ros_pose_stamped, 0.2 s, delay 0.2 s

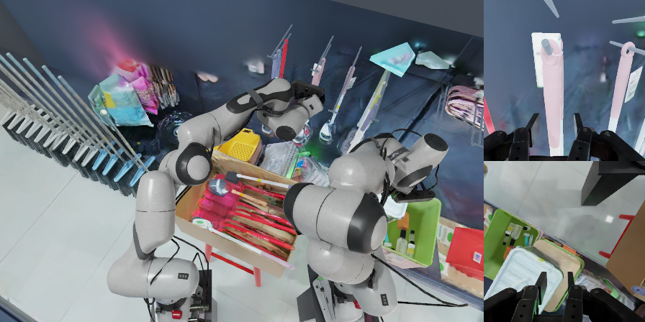R 278 -522 935, -4 0 -100, 0 100 0, 30. L 732 -285 1068, 84 -48 -26, -50 -87 -1, 48. Camera -154 39 1988, 51 0 -86, -5 -100 -2
right_pose: {position: {x: 0.2778, y: -0.5224, z: 0.9352}, orientation: {x: -0.001, y: -1.000, z: 0.002, w: 0.021}}
right_gripper: {position: 0.0299}
left_pose: {position: {x: 0.7320, y: -0.2853, z: 1.0683}, orientation: {x: 0.766, y: -0.206, z: 0.590, w: 0.153}}
left_gripper: {position: 0.0483}

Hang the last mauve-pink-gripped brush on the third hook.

right_pose: {position: {x: 0.2779, y: -0.5223, z: 0.9350}, orientation: {x: -0.002, y: -1.000, z: 0.002, w: 0.021}}
left_pose: {position: {x: 0.6618, y: -0.2462, z: 1.0655}, orientation: {x: 0.792, y: -0.242, z: 0.541, w: 0.146}}
left_gripper: {position: 0.0487}
